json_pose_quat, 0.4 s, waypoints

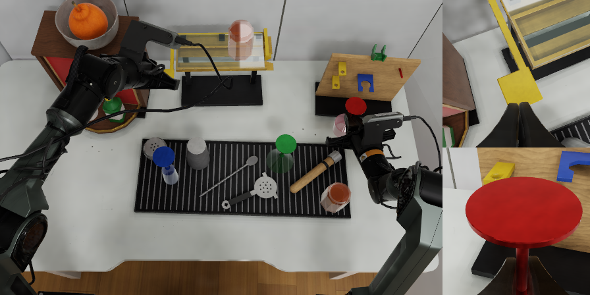R 466 -362 90, 93 13 -35, 15 -99 0, 7. L 479 106 282, 57 -24 -78, -38 -92 0, 0. Camera -2 -38 1001, 39 0 -92, 0 -100 0
{"right": {"position": [0.466, -0.362, 0.090], "rotation": [0.040, -0.820, -0.061, -0.568], "gripper": 0.007}, "left": {"position": [0.479, 0.106, 0.282], "rotation": [0.063, 0.926, -0.185, 0.322], "gripper": 0.000}}

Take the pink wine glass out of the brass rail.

{"right": {"position": [0.468, -0.358, 0.084], "rotation": [0.050, -0.809, -0.065, -0.582], "gripper": 0.000}, "left": {"position": [0.478, 0.104, 0.295], "rotation": [0.069, 0.921, -0.188, 0.335]}}
